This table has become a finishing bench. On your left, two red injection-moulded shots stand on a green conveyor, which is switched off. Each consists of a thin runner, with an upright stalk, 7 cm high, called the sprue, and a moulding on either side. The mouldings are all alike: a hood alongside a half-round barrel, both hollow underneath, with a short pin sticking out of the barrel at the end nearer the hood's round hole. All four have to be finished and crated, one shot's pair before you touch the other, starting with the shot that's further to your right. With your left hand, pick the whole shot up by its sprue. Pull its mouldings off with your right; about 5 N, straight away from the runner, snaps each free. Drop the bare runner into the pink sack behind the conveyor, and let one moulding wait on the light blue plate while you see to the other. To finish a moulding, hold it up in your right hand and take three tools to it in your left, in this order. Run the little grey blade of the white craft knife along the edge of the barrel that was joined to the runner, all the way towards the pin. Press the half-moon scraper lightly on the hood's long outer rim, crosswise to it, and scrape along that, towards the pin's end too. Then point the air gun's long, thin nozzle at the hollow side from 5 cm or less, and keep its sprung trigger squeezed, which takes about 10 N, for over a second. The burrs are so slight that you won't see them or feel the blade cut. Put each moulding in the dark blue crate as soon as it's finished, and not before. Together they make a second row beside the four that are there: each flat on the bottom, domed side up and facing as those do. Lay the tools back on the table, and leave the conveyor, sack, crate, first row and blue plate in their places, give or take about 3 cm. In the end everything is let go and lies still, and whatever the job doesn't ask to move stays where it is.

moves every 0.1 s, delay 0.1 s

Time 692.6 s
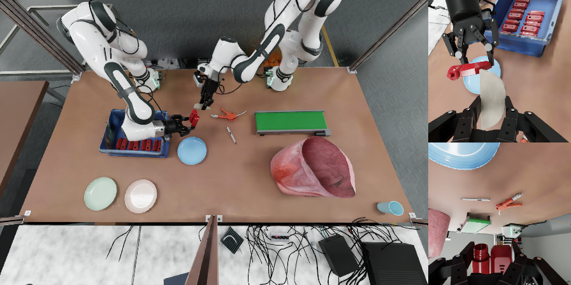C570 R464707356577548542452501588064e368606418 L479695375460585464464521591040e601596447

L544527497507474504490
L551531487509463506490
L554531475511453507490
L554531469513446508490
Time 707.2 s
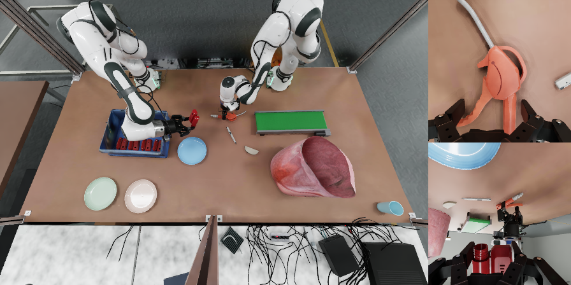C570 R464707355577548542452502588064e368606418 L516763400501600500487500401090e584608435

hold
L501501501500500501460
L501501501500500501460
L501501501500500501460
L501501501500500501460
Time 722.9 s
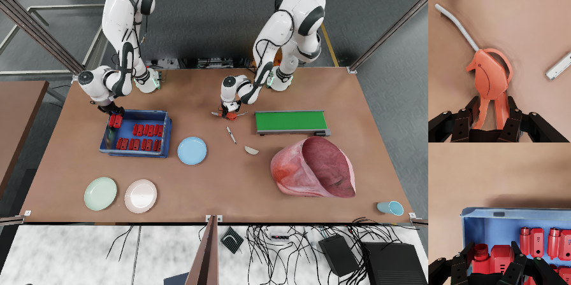C570 R335726381483599502599517499064e403603466 L517761399501600499468500405062e586607435

L500500500500500500528
L499500501500500500516
hold
hold
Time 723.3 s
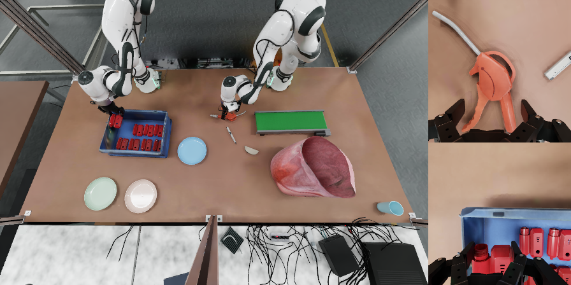C570 R335727380483599502599517499064e403603465 L517760399500600499468499405090e586607435

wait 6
R499505500 L500498500
R499509500 L500495500
R499523500 L500480500
R499536499 L500465500
R499549500499501499490e473490455 L500441500
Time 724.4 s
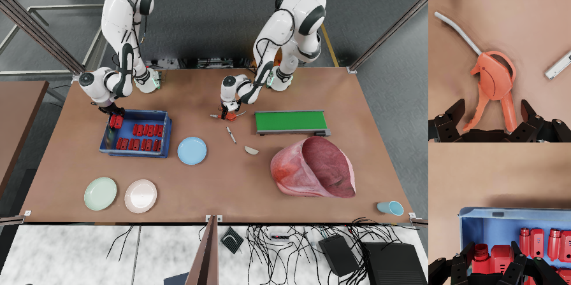C570 R335730380483598502598517500064e401602461 L517758399501600499468500405090e589605437

R500558502499503498490e464490445 L500422500
R500558503499503498490 L502414499
R501555502 L503413498
R503546501 L504432498
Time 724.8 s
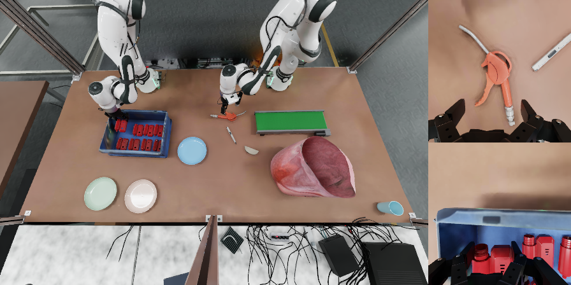C570 R334745380483598503599517499064e394600448 L516738400502600499469500405090e596599445

R504538500e477506457 L502451498
R503527499e491509469 L500475497
R501519498 L498492497
R498512499 L497501497
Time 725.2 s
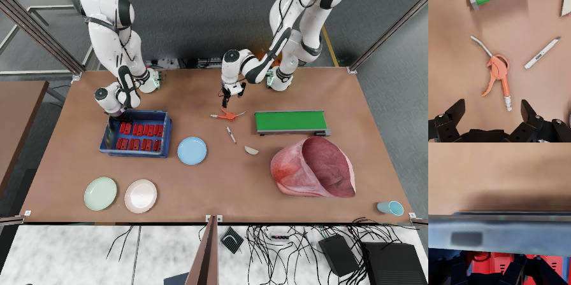C570 R335757381487599502599513497064e385601435 L518722400501600498469498405090e605594453

R496508500500498503490 L497503497
R494505501501498504490 L497503497
R493504502501499504490e514508494 L497503496
R493503502501499504490 L497503497
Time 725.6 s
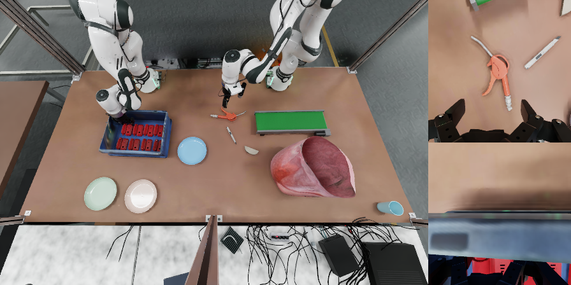C570 R336759380488599502599512497064e384601432 L518722399501600499468499405090e605594453

R492503503501499504490 L496503498
R492503504501499505490 L495502499
R492503504501499505490 L495502499
R492503504501499505490 L495501498
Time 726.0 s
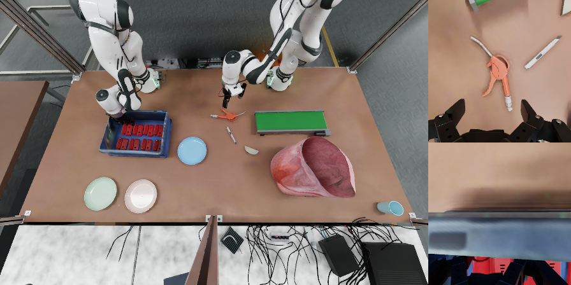C570 R336759380488599501599512497064e385602432 L518723399501600499468500405090e605594453

R492502503501499504490 L497500498
R494501502501499503490 L498500498
R497500500
hold
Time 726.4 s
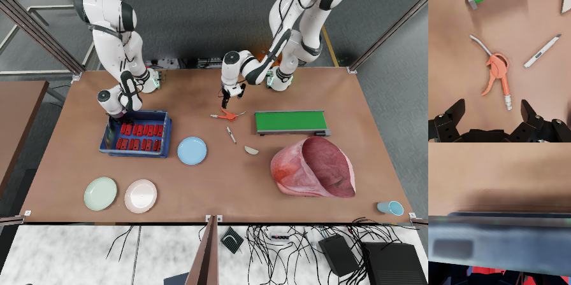C570 R334760381484599503599516498063e387603431 L517723399501600500468500405090e604594452

R502499499
R503499499
R503499500
R502499500
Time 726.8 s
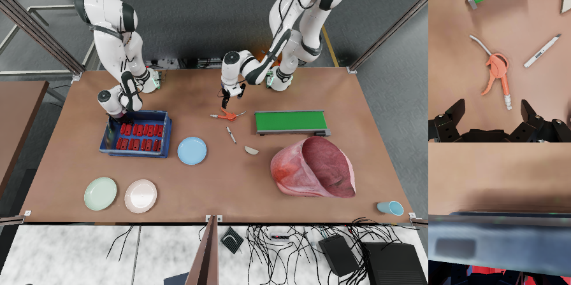C570 R334760380484599503599516498063e388604431 L517723399501600500468500405090e604594452

hold
hold
hold
hold
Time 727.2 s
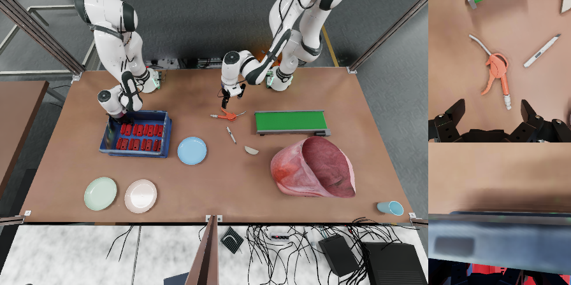C570 R334759380484599502599516498063e388604431 L517723399500600499468500405090e604594452

R502500501
R503500501
R503500501500500499514
R502500501500500499509
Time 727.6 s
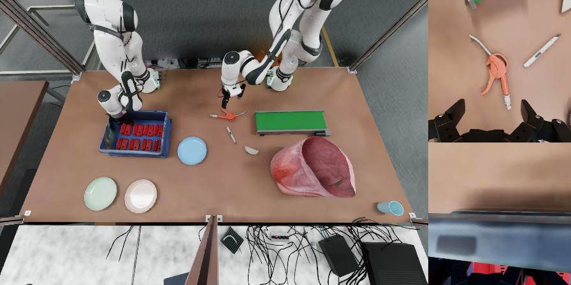C570 R334759380484599502599517498063e388604431 L517723399500600499468500405090e604594452

R502500501500500499509
R502500501
R502500501
R502500501
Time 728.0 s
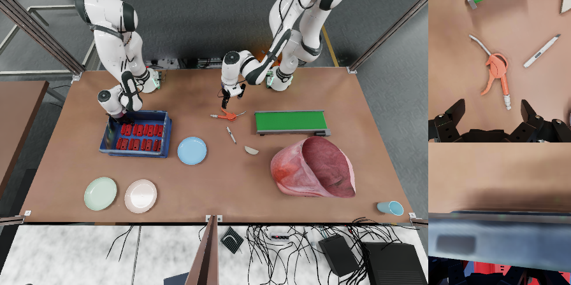C570 R334759380484599502599517498072e388603431 L517723399500600499468500405090e604594452

R502500501
R502500501
R502500501
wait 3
R501498501
R500496500
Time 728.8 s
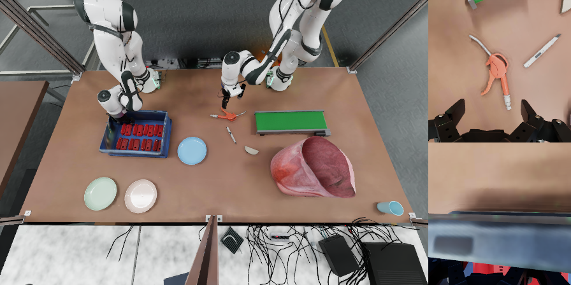C570 R335759380484599502599516498072e388603432 L517723399500600499468500405090e604594452

R500487499
R500480498
R500465497
R501453496e534497551
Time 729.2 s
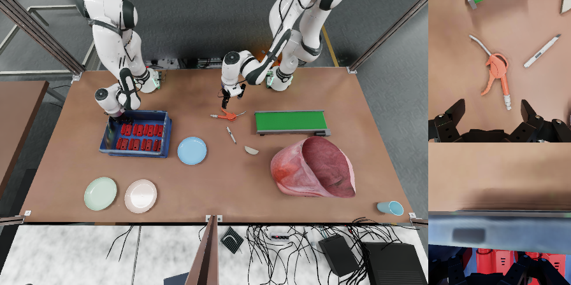C570 R334754380486599502599514498072e389601438 L517723399500600499468500405090e604594452

R501438495e549505562
R497425492500499504500
R489412490500498508500
R485401489500497511500
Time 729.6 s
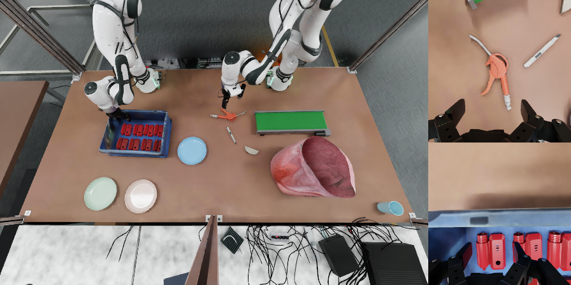C570 R338739379495600503600505495072e395600453 L517723399500600499468500405090e604594452

R484396491500497512500
R485396495500497512500
R486412498500497511500
R488428500500497510500
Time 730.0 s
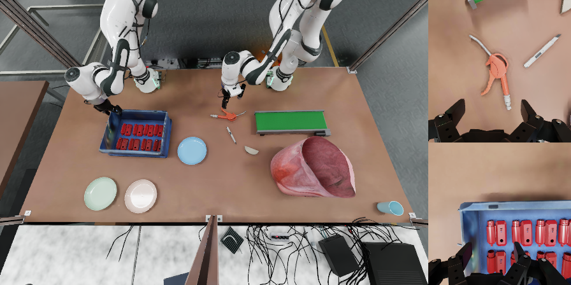C570 R337712377492600502600508496072e408606467 L517723399500600499468500405090e604594452

R489452502500498509517
R490469502501498508517
R490480503501498507516
R490484503502498507500
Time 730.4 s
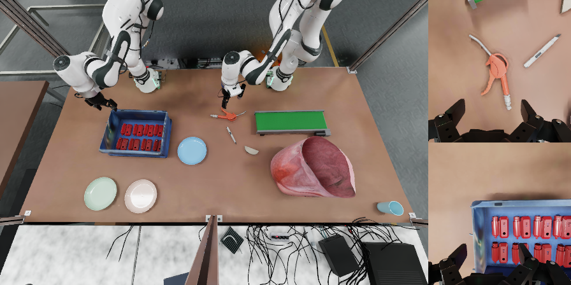C570 R337704376490600501599510496088e412609471 L517723399500600499468500405090e604594452

R491485503501498507500
R491485502501499507500
R491485502501499507500
R492486502501499506500
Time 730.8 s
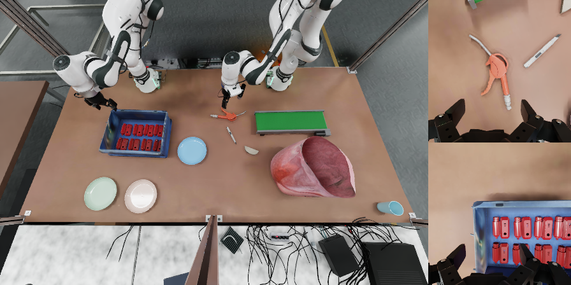C570 R336703377488599502599512497089e413610472 L517723399500600499468500405090e604594452

R494489501501500505500
R496493501
R497497501
R498501500
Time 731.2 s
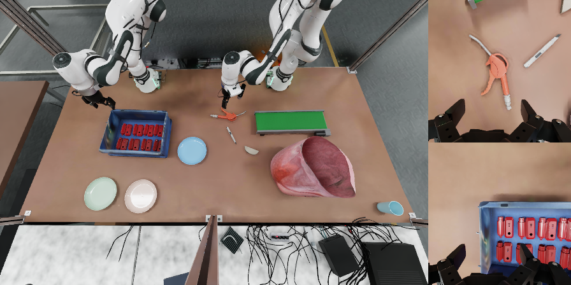C570 R335700377484599502599516498089e415612472 L517723399500600499468500405090e604594452

R498502500
R499503499
R500503499
R501502498
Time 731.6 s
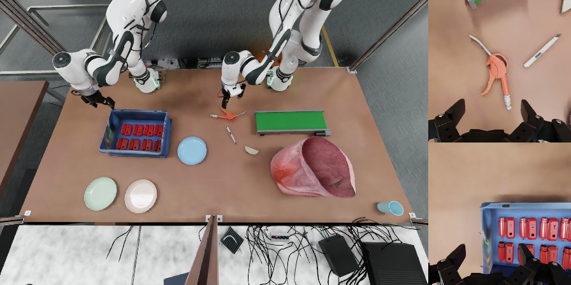C570 R334700378483599503599517498089e415612472 L517723399500600499468500405090e604594452

R502502498
R502501498
R502501498
R501501498
R501501498
R501501498
R501501498
R501501498
R501501498
R501501499
hold
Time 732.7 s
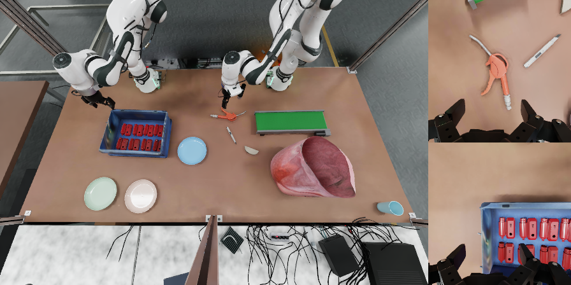C570 R334700377483599503599517498089e415612472 L517723399500600499468500405090e604594452

hold
hold
hold
hold
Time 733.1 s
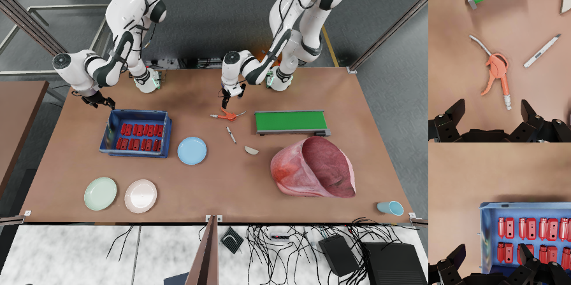C570 R334700377484599503599516498089e415612472 L517723399500600499468500405090e604594452

hold
hold
hold
hold
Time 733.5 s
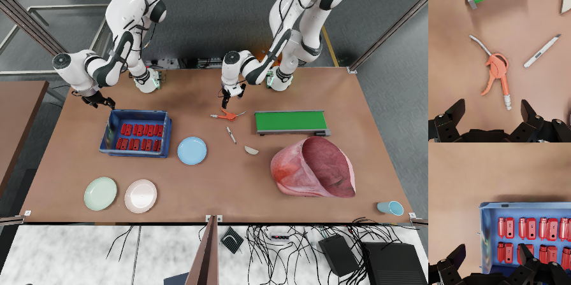C570 R334700377484599503599516497089e415612472 L517723399500600499468500405090e604594452

hold
hold
hold
hold
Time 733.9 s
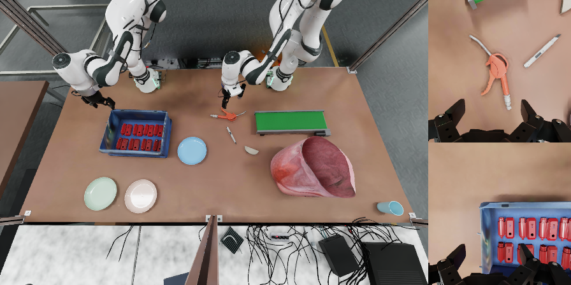C570 R334700377484599503599516497089e415612472 L517723399500600499468500405090e604594452

hold
hold
hold
hold
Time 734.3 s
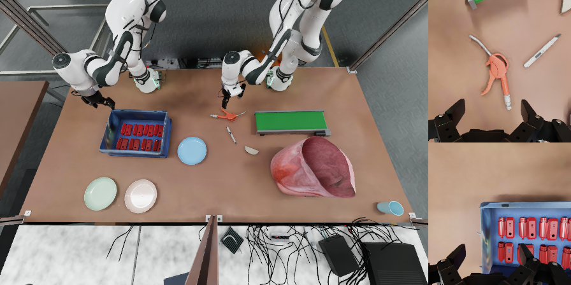C570 R334700377484599503599516497089e415612472 L517723399500600499468500405090e604594452

done
